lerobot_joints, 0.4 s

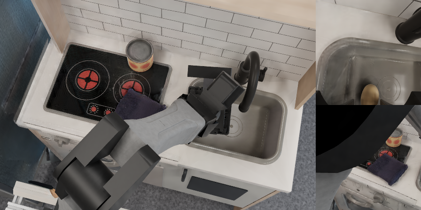R joints -31 117 71 -15 -8 -37, 373 -231 -32, 47 -13 -87, 8 -98 19, 47. Camera 61 -181 874, 34 9 -94, 25 -97 0
{"j1.pos": -31.3, "j2.pos": 117.2, "j3.pos": 70.7, "j4.pos": -15.1, "j5.pos": -7.7, "j6.pos": -36.8, "grip.pos": 64}

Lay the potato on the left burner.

{"j1.pos": -31.8, "j2.pos": 118.9, "j3.pos": 70.7, "j4.pos": -12.7, "j5.pos": -8.3, "j6.pos": -37.1, "grip.pos": 65}
